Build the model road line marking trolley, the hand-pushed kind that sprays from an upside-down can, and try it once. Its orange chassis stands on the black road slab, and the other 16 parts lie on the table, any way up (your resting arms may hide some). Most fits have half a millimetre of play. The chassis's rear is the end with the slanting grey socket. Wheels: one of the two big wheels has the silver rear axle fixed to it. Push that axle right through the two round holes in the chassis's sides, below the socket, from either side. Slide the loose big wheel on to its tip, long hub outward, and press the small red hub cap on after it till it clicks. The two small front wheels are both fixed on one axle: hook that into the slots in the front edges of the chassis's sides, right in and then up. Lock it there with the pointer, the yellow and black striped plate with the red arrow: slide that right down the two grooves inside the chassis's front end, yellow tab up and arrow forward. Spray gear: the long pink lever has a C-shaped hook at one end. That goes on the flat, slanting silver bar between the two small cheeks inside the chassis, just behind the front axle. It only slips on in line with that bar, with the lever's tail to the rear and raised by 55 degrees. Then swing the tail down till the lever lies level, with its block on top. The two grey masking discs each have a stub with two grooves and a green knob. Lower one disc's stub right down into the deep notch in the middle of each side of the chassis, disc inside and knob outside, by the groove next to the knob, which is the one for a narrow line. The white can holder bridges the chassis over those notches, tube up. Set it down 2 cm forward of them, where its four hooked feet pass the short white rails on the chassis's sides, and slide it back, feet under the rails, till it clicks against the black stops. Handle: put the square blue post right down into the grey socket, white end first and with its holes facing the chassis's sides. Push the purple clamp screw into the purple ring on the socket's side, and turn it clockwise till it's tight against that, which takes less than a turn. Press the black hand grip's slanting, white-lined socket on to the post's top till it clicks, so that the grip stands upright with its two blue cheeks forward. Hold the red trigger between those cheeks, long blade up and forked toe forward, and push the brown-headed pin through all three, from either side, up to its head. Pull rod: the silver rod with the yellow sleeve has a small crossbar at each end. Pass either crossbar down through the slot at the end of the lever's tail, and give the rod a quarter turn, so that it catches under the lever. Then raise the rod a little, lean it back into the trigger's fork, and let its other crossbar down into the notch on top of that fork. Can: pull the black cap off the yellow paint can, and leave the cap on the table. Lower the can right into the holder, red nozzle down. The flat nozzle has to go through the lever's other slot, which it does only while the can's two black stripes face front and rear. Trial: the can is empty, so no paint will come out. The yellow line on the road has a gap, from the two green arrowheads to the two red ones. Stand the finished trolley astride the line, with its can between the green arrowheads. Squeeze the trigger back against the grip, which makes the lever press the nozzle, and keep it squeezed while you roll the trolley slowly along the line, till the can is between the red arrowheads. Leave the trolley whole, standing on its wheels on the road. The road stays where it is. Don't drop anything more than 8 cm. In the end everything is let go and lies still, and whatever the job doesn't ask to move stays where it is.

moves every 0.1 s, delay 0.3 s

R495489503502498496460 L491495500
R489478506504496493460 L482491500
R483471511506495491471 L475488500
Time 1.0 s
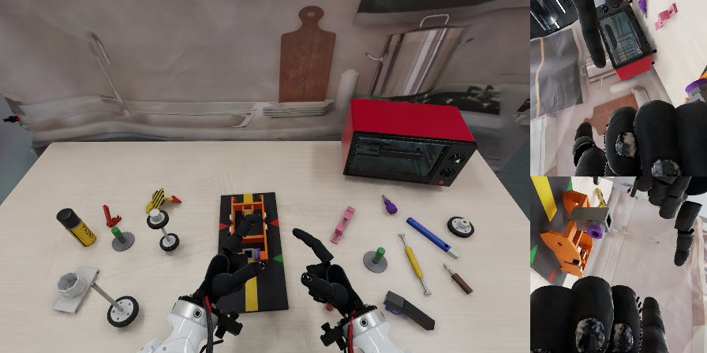C547 R509635312411457512503468405089e576613202 L498626314597478511495524597091e416612206

R479471513507494490488 L473487500
R479474512506494492500 L475487500
R476481514506495492500 L475486500
R471488516506494490500 L473485500
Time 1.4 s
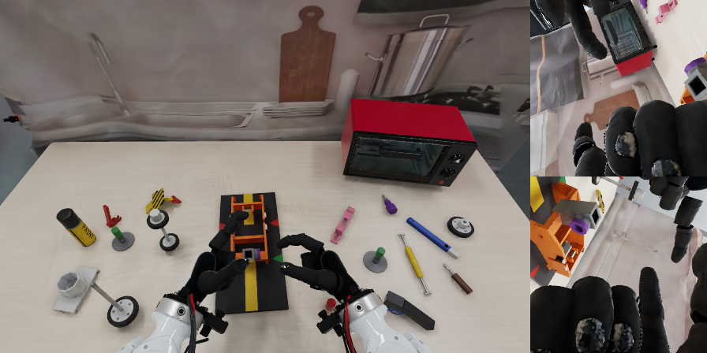C547 R504628315406467505504473404038e578613205 L491623314597478511495524597091e412609205

R468488518506494490500 L470485500
R480492512504496494500 L482491500
R480495511504496495500 L482491499
R473500515504495491500 L476487499
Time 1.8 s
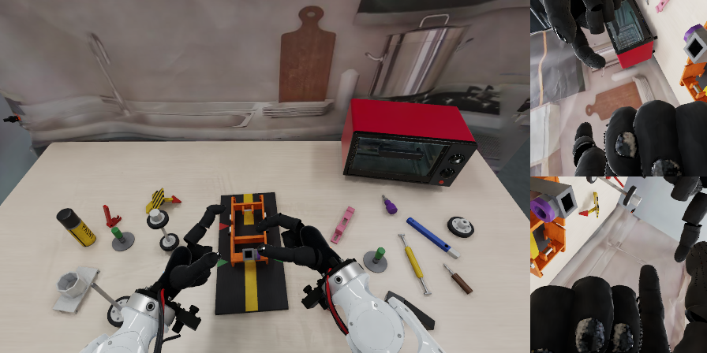C547 R494621321402481495509480402035e577616215 L480617314597478511495524597091e404605203

R467496518505494490500 L470484500
R480496512504497495500 L482490500
R480497512504497495500 L483491500
R473501516505495491500 L477488499
